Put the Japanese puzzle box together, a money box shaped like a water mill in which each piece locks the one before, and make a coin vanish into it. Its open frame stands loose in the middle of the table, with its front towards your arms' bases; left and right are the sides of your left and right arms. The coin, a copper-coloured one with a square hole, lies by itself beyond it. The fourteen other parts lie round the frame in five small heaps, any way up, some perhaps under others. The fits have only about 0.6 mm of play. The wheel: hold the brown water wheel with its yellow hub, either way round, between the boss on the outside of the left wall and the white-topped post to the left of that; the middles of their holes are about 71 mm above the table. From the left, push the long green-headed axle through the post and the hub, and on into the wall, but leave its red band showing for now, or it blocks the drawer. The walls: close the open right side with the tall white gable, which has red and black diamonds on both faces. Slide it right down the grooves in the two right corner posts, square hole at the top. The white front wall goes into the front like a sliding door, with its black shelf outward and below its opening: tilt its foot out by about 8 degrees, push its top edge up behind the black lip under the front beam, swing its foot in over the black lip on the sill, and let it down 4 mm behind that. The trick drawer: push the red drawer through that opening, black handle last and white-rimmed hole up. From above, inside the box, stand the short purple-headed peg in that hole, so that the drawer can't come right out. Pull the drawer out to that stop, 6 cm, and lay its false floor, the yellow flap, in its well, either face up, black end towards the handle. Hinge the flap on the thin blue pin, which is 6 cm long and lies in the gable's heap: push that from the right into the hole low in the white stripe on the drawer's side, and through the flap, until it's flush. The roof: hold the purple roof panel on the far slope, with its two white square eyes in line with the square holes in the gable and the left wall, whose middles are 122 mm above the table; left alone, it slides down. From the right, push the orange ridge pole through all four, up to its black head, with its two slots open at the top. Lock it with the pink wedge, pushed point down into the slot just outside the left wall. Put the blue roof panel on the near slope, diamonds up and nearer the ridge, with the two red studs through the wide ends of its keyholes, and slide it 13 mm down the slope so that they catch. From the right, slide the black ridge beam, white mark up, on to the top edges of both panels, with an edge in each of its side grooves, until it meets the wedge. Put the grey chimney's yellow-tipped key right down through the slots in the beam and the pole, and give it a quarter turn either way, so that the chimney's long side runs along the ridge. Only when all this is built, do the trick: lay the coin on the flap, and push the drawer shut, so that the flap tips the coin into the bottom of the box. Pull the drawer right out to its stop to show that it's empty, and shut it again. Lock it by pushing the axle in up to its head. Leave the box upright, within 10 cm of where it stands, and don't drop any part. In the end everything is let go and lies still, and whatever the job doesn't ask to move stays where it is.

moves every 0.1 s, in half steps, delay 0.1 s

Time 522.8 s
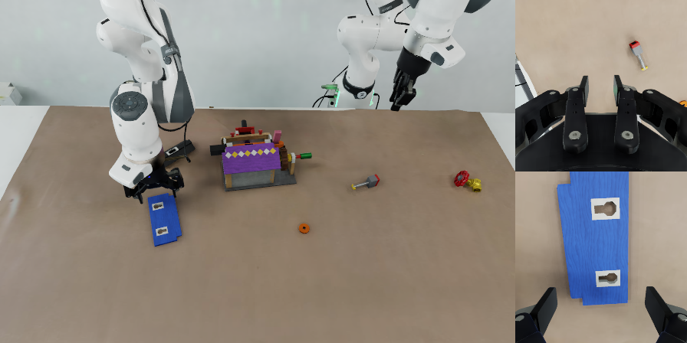C553 R433706377497600498404496474087e417584482 L594654425500600500483500401033e607579543

R508530498506494494500
R508530498504494494500
R508528496504496494500
R506530494502496494500
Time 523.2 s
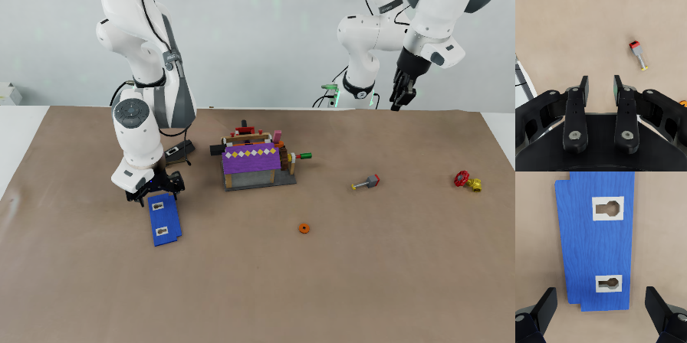C553 R433709377497600499404497473087e418586480 L594654425500600500483500401033e607579543

R506530492502496494500
R506526492502496494500
R506520492502496492500
R506514492502496492500
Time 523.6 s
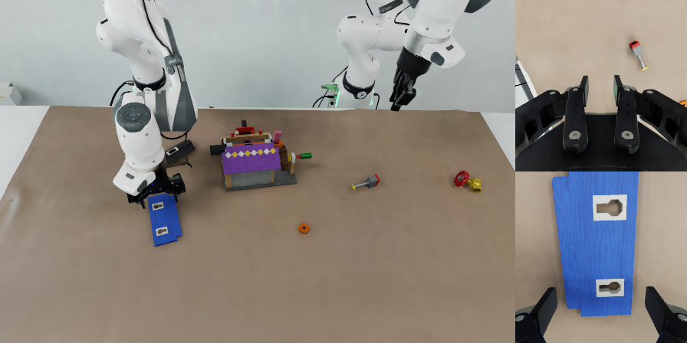C553 R433711377497600500404497472087e419586479 L594654425500600500483500401033e607579543

R506512492502496492500
R506510492502496494500
R506512494502496494500
R504510494
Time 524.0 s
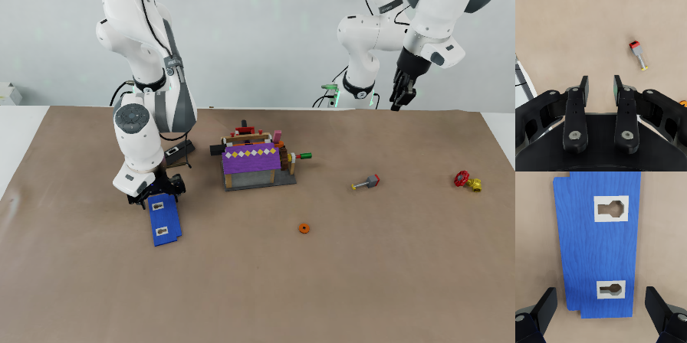C553 R434712377498600500404498472087e419587479 L594654425500600500483500401033e607579543

R502508496
R500504496
hold
hold
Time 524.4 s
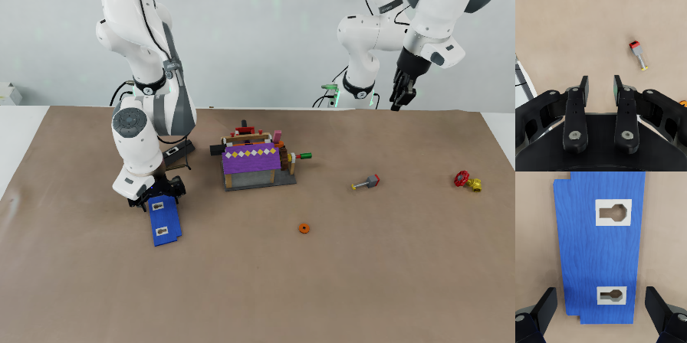C553 R434713376499600501404500471087e419588478 L594654425500600500483500401033e607579543

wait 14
R500504504
R502508504
R502508504
R502508504
R502508504
R502508504
R500508504
R500506502
R500504500
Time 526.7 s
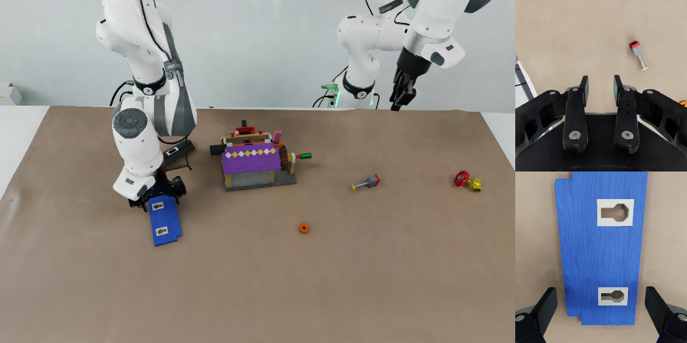C553 R434713377500600501404500471087e419588477 L594654425500600500483500401033e607579543

hold
R500508498
R500512498
R500516498
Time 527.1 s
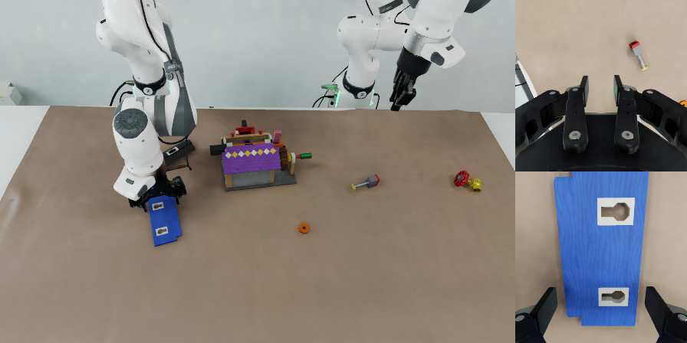C553 R434714377500600501404500471087e419588477 L594654425500600500483500401033e607579543

R500518498
R498514496
R498510496
R498504496
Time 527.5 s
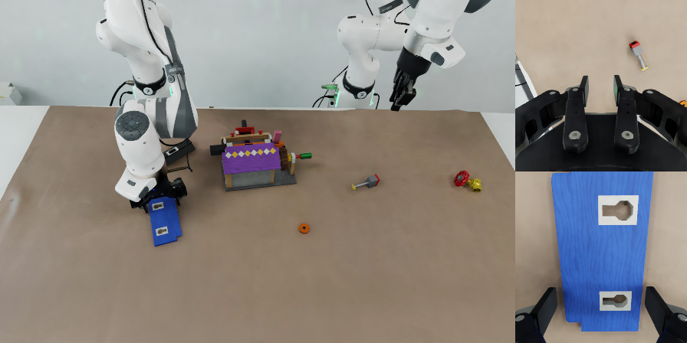C553 R434716377500600501404500471087e420588477 L594654425500600500483500401033e607579543

R498502496
hold
hold
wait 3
R500502498
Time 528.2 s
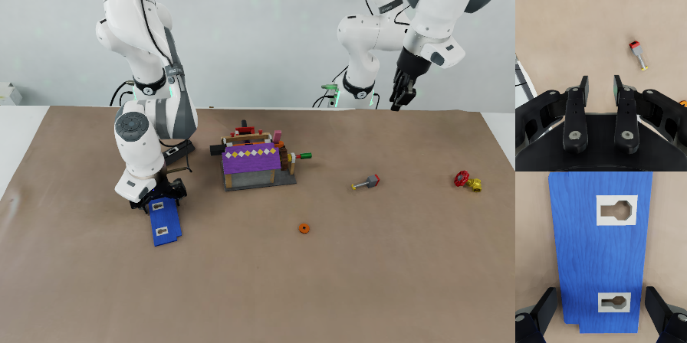C553 R434716377500600501404500471087e420589476 L594654425500600500483500401033e607579543

hold
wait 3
R500500498500500500460
R500500498500500500460
R500500498500500500460
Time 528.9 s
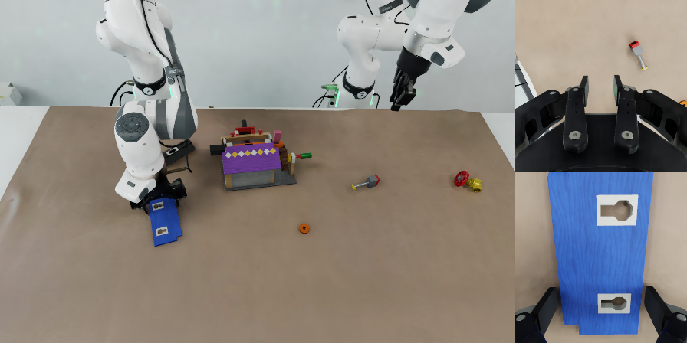C553 R434716376500600500404500471076e420589476 L594654425500600500483500401033e607579543

R500502500500500500460
R502502502500500500460
R502500500500500500460
hold
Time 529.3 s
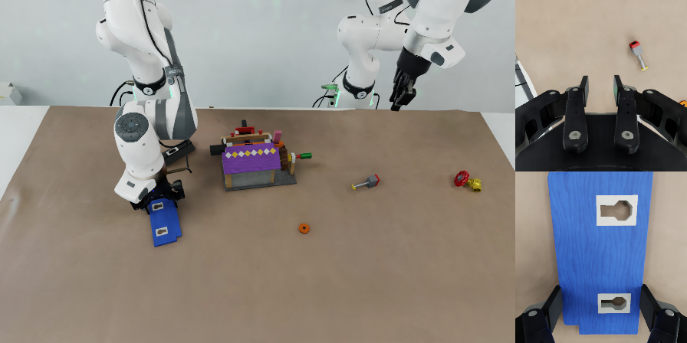C553 R434717377500600500404500471076e420589476 L594654425500600500483500401033e607579544

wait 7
R500490502 L484488498500490512500
R500478502 L466476497500478524500
R500456502 L450466495499470536500
R500434504 L444458491499466542500
R512412516502498490490 L442456491501464544500
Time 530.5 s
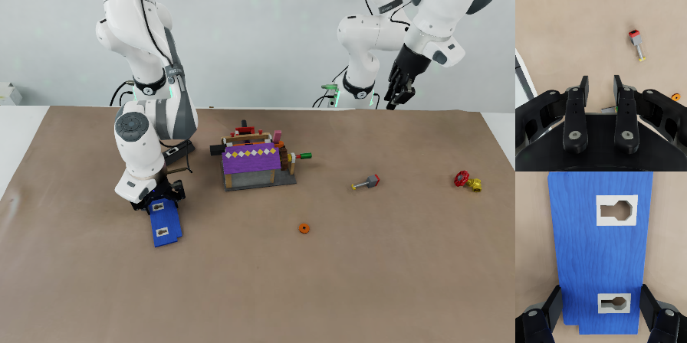C553 R435715375500600500405500470076e419588477 L588652424487599500494499400033e607579544

R522396530502498482490 L442458491503464544500
R517410534502498482490 L456466493503474534500
R527412544504496474490 L458472493506476530500
R537418553504494470490 L454472493505476532500
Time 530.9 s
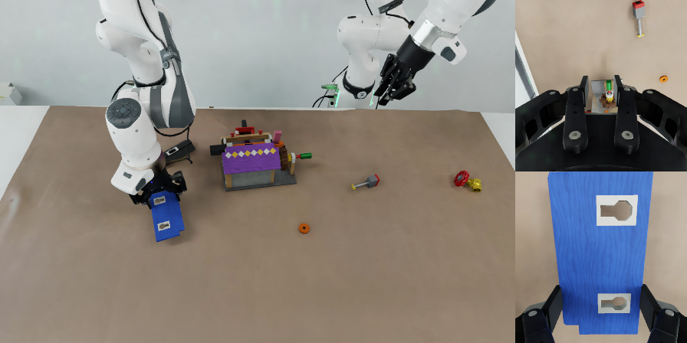C553 R439703376508600500405508470076e416585481 L581648423469595498509501400033e608579544

R541424559505492468490 L452472491505476532500
R545420565505492466490 L452474491507476532500
R547418569505492464490 L450478491507476532500
R547418571503492464490 L448480491509476532500
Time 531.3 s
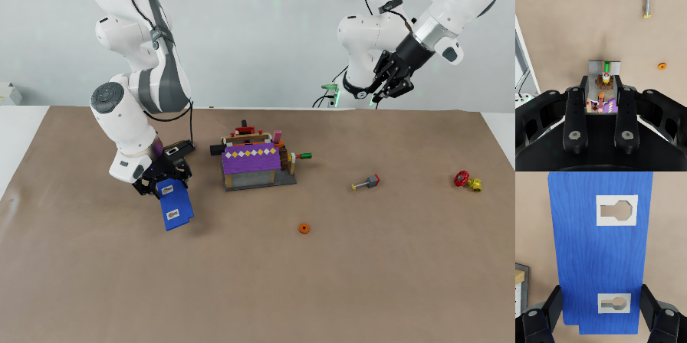C553 R447694380525597501409524467076e412582486 L574644423456590497519506402033e608579544

R549418573503492464490 L446484491509476534500
R551420575503492464490 L444488491511478534500
R551422575503492464490 L444490493511478534500
R553424575503492464490 L444492493513478534500
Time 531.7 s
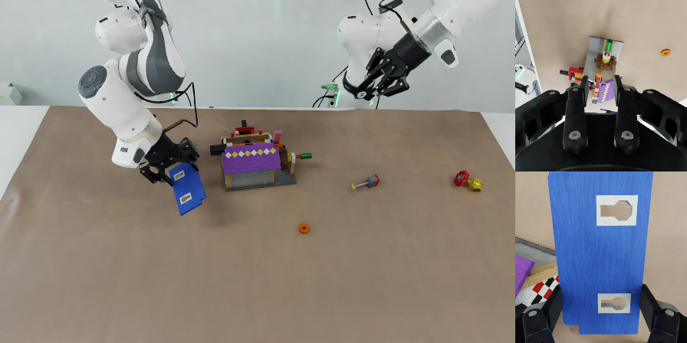C553 R457683385542591503416540464076e409579492 L567642422443582496528514405033e609579544

R553424575501492464490 L442492491513478534500
R553426577501494466490 L444492491515480534500
R555428577501494466490 L442494491515480534500
R557428581501492464490 L442494491517480534500
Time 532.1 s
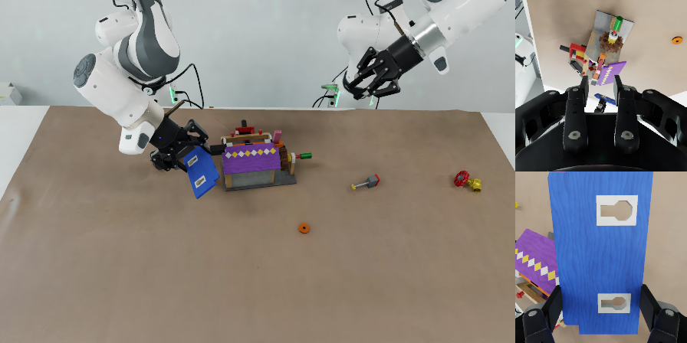C553 R467674391557582504425554461076e406577497 L560640421432573494533524409033e609579544

R555432579501492464490 L444496489517482534500
R557434581501492464490 L444498489519482534500
R559436581501494464490 L444500487521482534500
R559440579501494464490 L446500485521484534500
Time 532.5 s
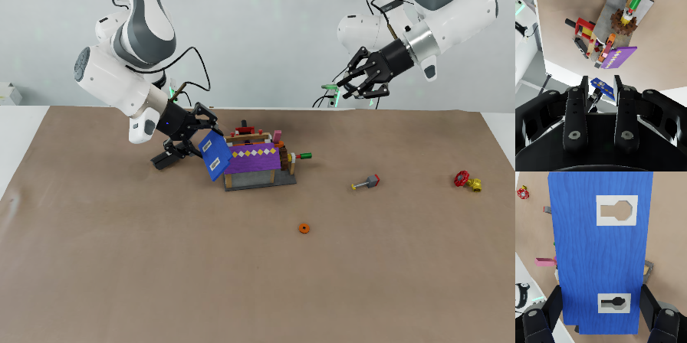C553 R475666396570572505436565459076e403576502 L553639421423563493536535413033e610579544

R561440581499494464490 L444502485521484534540
R563442583499492462490 L444502483523484536540
R557448581499492466490 L448502485523486532540
R559450581499494464490 L448504485525488534540
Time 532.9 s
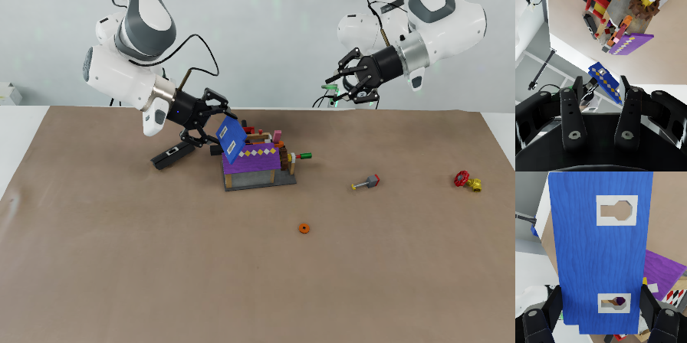C553 R487658404583556506452576456076e402575505 L544639420413548493534550420061e611578541

R561450581499494460490 L446504485525488536527
R551456577499494464490 L452504485523488532514
R553460579499494462490 L450508485525490532500
R557460579499494460490 L448506485525490536500
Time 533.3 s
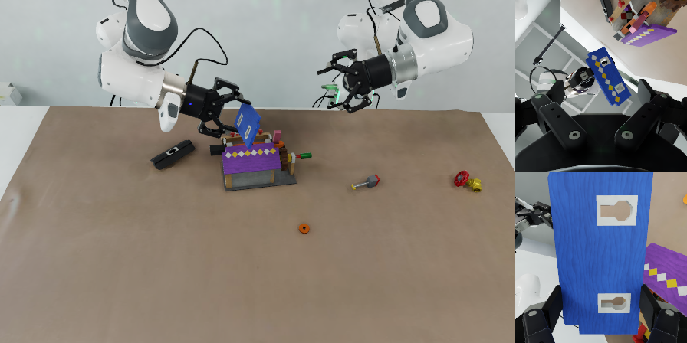C553 R497652410591540506467583454076e401575507 L537639419406534492529563428087e612577537

R545466573499494466490 L456506485524492530500
R543474571499494468490 L458508487522496530500
R539476565499496468490 L462506489522498530500
R537480561499496468490 L464504489520498530500
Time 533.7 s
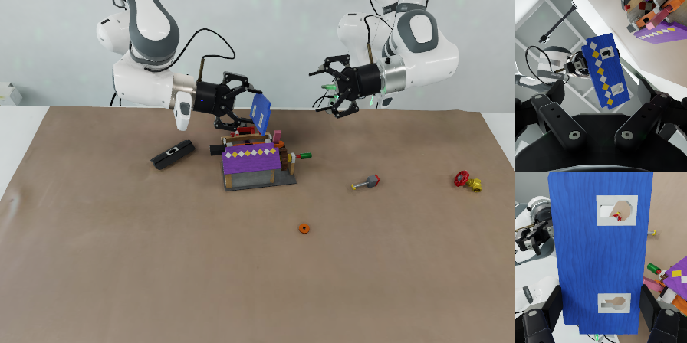C553 R506649416597524507482586452076e401575507 L531640418403521492522575437087e611577532

R527486554498496474490 L470508490516498524500
R523492548500496478490 L474508490514498522500
R521496540500496482490 L476506490512498520500
R519498536500496482490 L478504492510498520500
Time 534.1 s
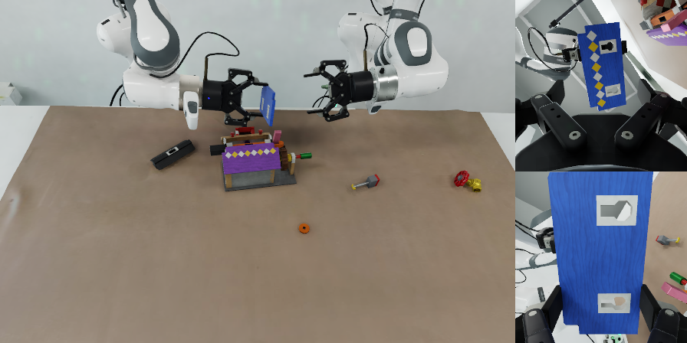C553 R510647420599512506493587451076e402575507 L527640417401512492514581443087e611576527

R519500534500496484490 L480504492510500518500
R519502534500496484490 L482506492510500516500
R517500534500496486490 L482506490510500516500
R517500534500496486490 L482506490508498516500
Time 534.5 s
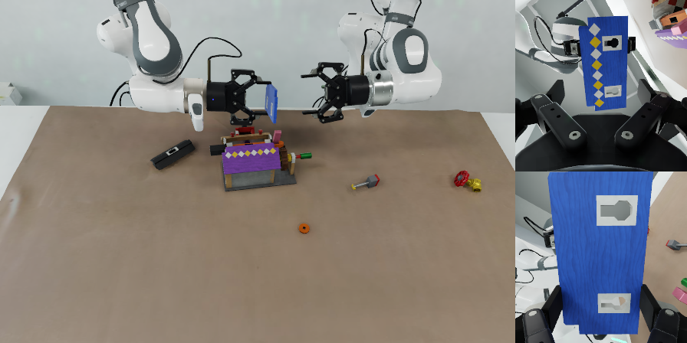C553 R512648422600505506499586450076e403575506 L525641417400506492509584447087e610576524

R513498532502496488490 L486506492506498512500
R508498528502496492490 L490506492504498510500
R504498526502496494490 L494502494502500508500
R502496524502496496490 L494502494502500506500
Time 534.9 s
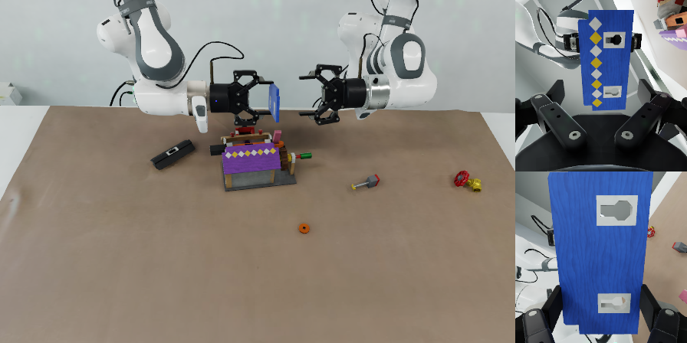C553 R514648423600502507501586449076e405575504 L524641417400502492506586449087e609576522

R502494524502496496490 L494502494
R502494524502496496490 L494504494
R500496522 L496504496
R498496516 L498502496
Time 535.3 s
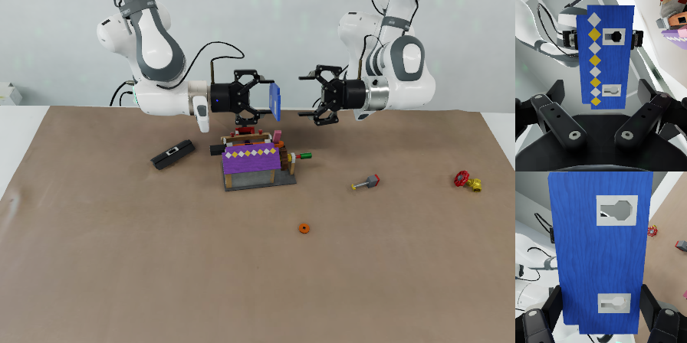C553 R515648425600501508503587450076e405575504 L523641417400500492505586449087e609576521

R496494508 L500498496
R494492504 L500496496
R494492502 L500496496
R496492502 L498496496
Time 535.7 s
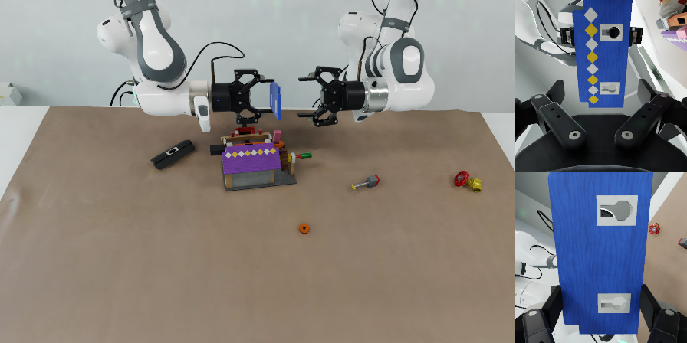C553 R515648426600501508504587450076e405575505 L523642417400500492504586450087e609576520

R498494504 L498496498
R498494504
hold
hold
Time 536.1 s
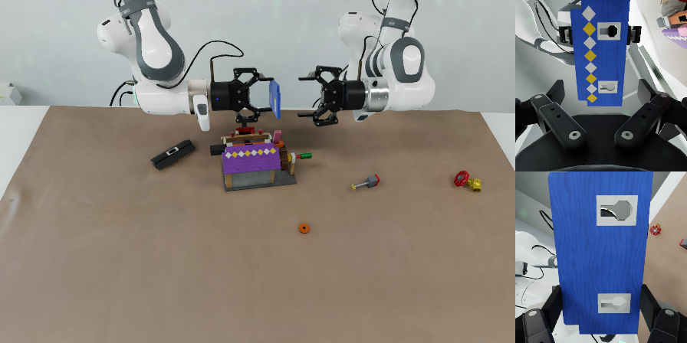C553 R514647426600500508504587450076e404575505 L523641416400500492504586449087e609576520

hold
R500504498
R500504498
R500504498 L488502498
R502504496 L478502496
R502504496 L468502494
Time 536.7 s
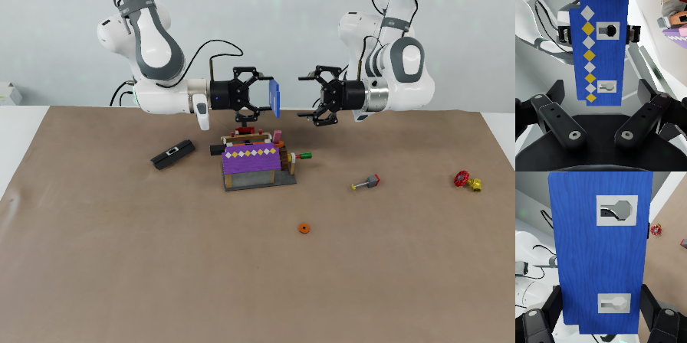C553 R514647426600500508504587450076e404575505 L523641416400500492504586449087e609576520

R502504496 L462504491
R502502498 L462506489498498498500
L466508489
L472508490
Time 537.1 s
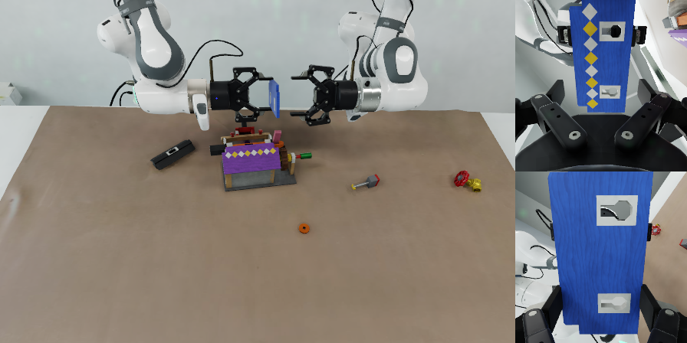C553 R514647426600500508504587450076e404575505 L518640416400499492503586450087e608576519

L482508492
L484506492
L484506492
L480506492
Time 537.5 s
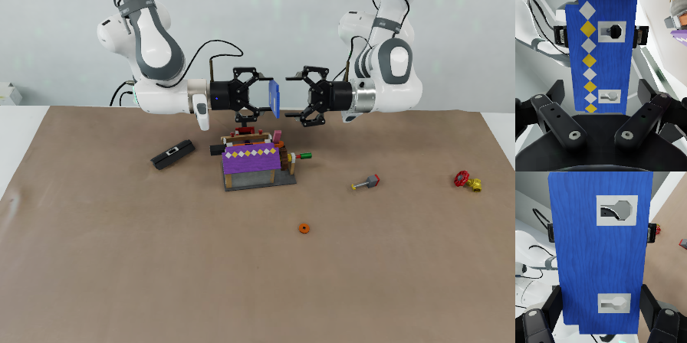C553 R514648426600500508504587450076e404575505 L515641415400499492503586449087e607576517

L480506492
L484508492
L490508492
L496506492
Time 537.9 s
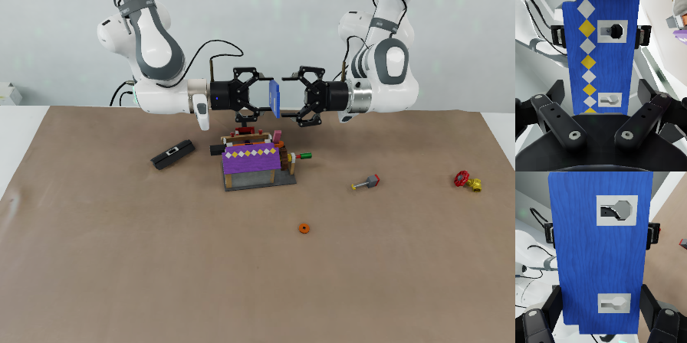C553 R514648426600500508504587450076e404575505 L512641415400499493503586449087e606576516

L498506494
L498504494
L498504496
hold
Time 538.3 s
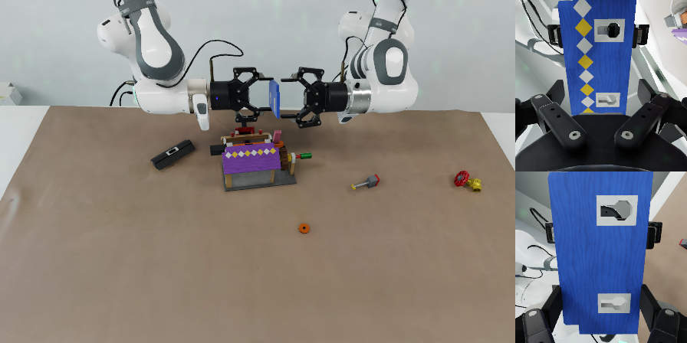C553 R514648426600500508504587450076e404575505 L512641415400500492504586449087e606576516

hold
L496500498
L490500498
L484500498
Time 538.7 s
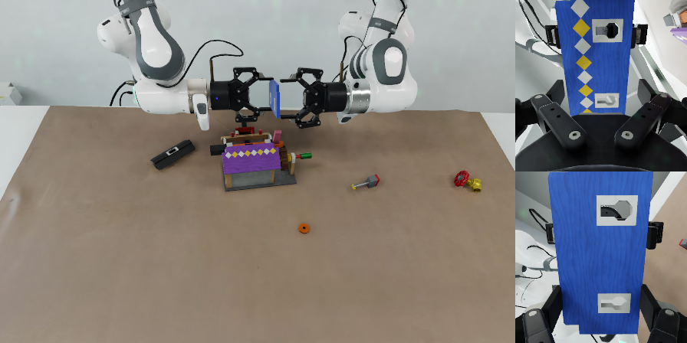C553 R514647426600500508504587450076e404575505 L512641414400500491505586448087e606576516

L482502498
L480502498
L480502498
L484500500
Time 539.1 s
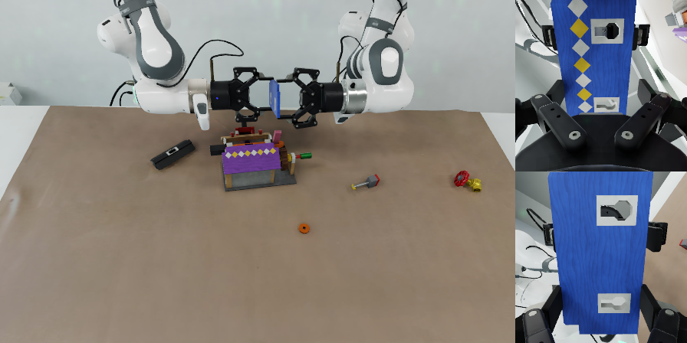C553 R514647426600501508504586450076e404575505 L509642414400500491504586448087e605576515

L490500500
L496500500
hold
L500500500500500500460
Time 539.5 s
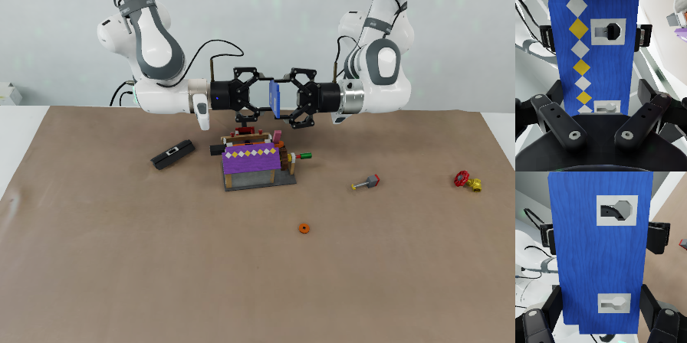C553 R514647426600501508504587450076e404575505 L508642414400500491504586448087e605576515

L500500500500500500460
L500500500500500500460
R502494504 L500504502500500500460
R502494504 L500504502500500500460
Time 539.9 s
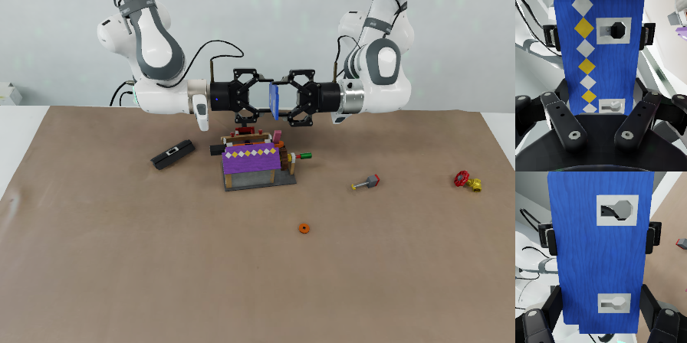C553 R514648425600502507502587450076e404575505 L508641414400500491504586448076e605576515

R502494504 L500504502500500500460
R502494504
R502494504
R502494504
R502494504
R502494504
R502494504
R502494504
R500496504
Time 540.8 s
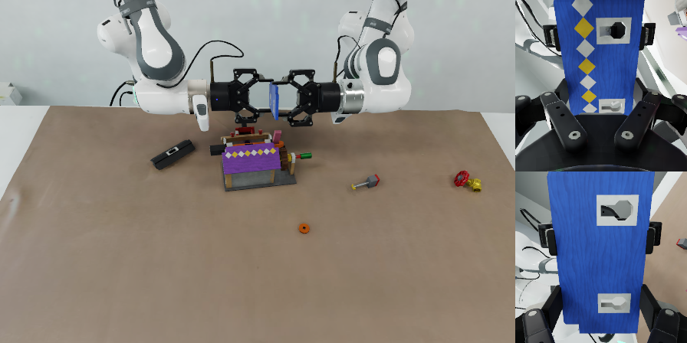C553 R514648425600501508503587451076e404575505 L508641414400500491504586448076e605576515

R500496504
R500496504
R500496504
R500496504
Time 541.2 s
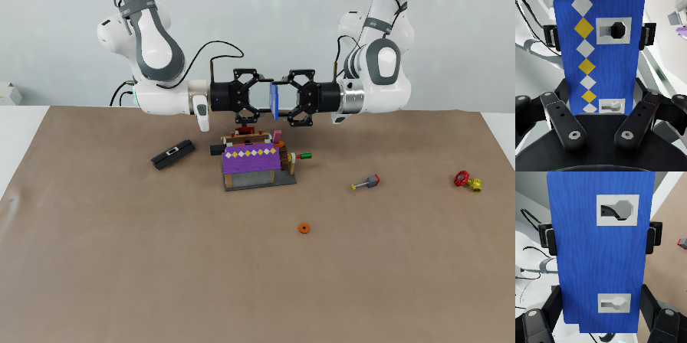C553 R514648425600501508503587451076e404575505 L508641414400500491504586448076e605576515

R500496504500498500514
R500496504500498500512
R500496504500498500512
R498500500500500500507
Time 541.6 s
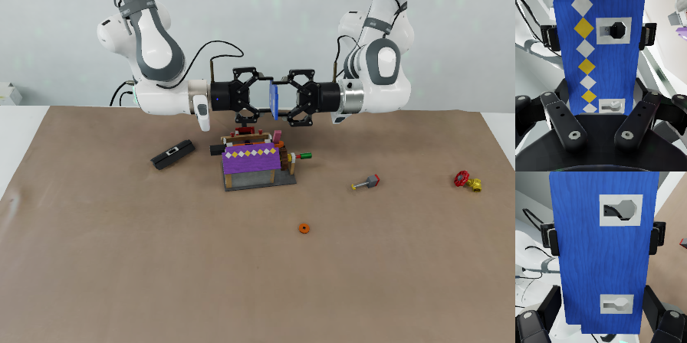C553 R515647427600499510506587451088e404575505 L507641414400500492504586448076e605576515

R496506494 L504504498
R496506494 L504504498
R496506494 L504504498
R496506494 L504504498
R496506494 L504504498
R496506494 L504504498
R496506494 L504504498
R496506496 L504502500
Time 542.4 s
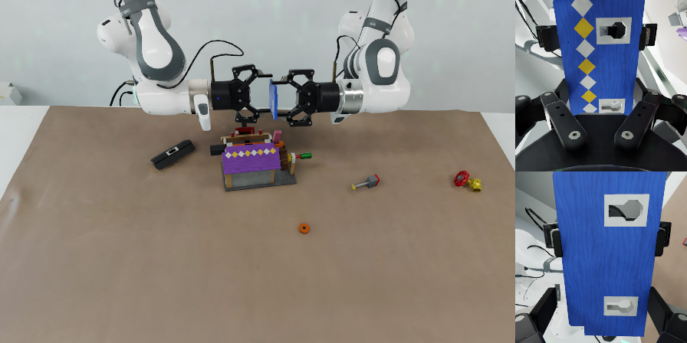C553 R515647426600500509505587451088e404575505 L507641414400500492504585448076e604576515

R496504496 L502502500
R476502496
R454502495
R432502493
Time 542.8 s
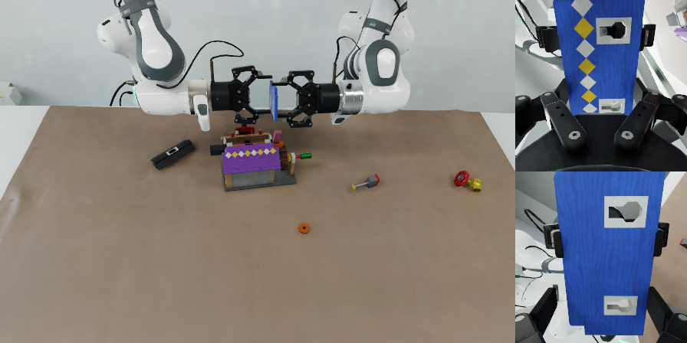C553 R513648425600501509504587450088e404575505 L508643414400500491505585448076e604576514

R416498497 L500492504
R402498504502502500500 L498486506
R394498510 L498484508
R404496518 L498484508
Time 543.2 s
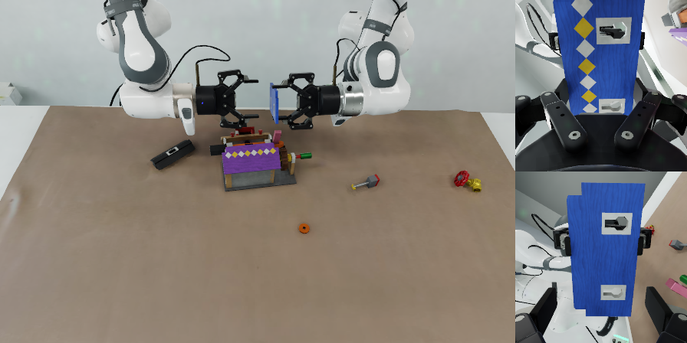C553 R502649421600502508502586449088e401575506 L508643413400501491505585448076e604576514

R404490518500500510500 L498484506
R404486516494500524500 L498486506
R402482512489498536500 L498488506
R402476506485500542500 L500492504
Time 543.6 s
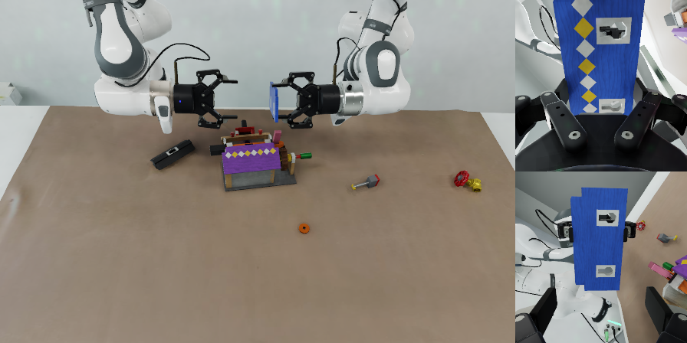C553 R490649421599510509497585447088e396575510 L508642414400500491505585448076e604576514

R400476500483500544500 L498490504486498494490
R402478496483500546500 L498490504472496488490
R430488497489502534500 L498494504472496488490
R432494495490500532500 L498496506466496483490
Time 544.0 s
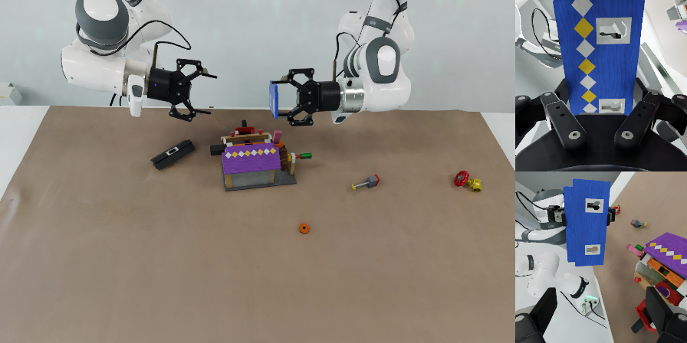C553 R473644420594534508477576439088e388575521 L507640414401501490507580441076e605576516

R428504495489498536500 L500500506462496481490
R440506495492498532500 L500504506468496482490
R434502493492498532500 L500504506464496479490
R426502493489496536500 L502504508460496477490
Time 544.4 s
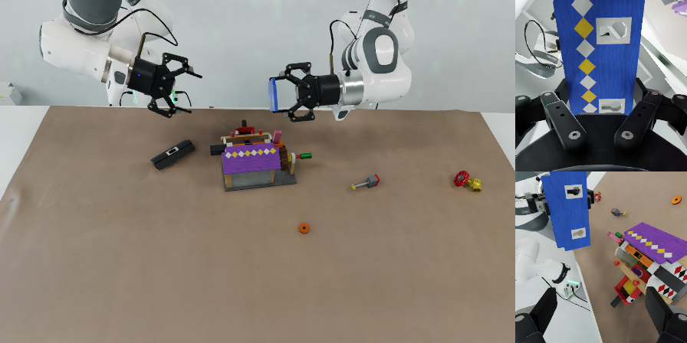C553 R463645418586550507466568435088e387575526 L507638414401506487513569429076e607576520

R436502497492498530500 L502506508466498481490
R430500497492496532500 L502504510464498479490
R422502501491494536500 L502506510462498477490
R432502503495494532500 L504508508466498479490
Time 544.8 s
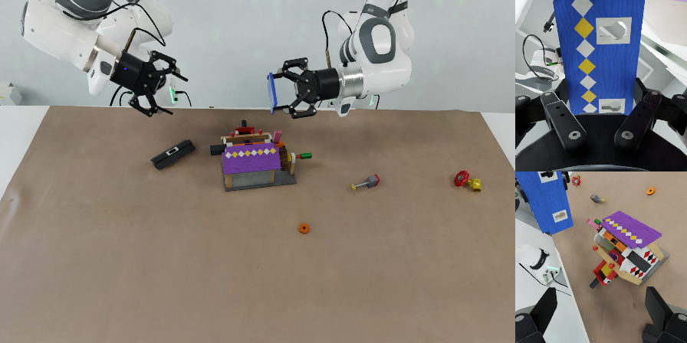C553 R451645415576565505456556430088e387575528 L506637414402511484520554418076e608576524

R426502503495494532500 L502506510464500479490
R420504501495492534500 L504506510460500477490
R432506503496494530500 L504508510466500479490
R428508503495492532500 L504506510464502477490
